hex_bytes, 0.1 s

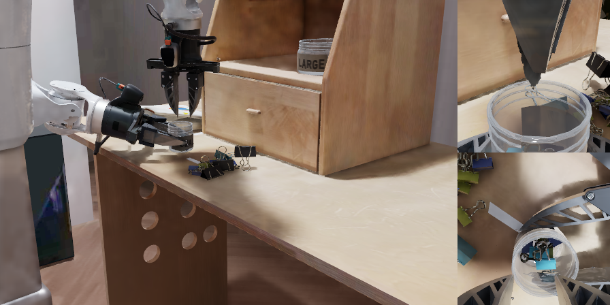R -94 232 1034, 0 100 1, -96 0 28, 27. L -103 288 1035, 96 26 -9, -9 0 -100, 50. Camera 323, 0 29 96, 100 1 0

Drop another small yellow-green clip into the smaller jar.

8A677487681B7F5869B17800800800800800800E63
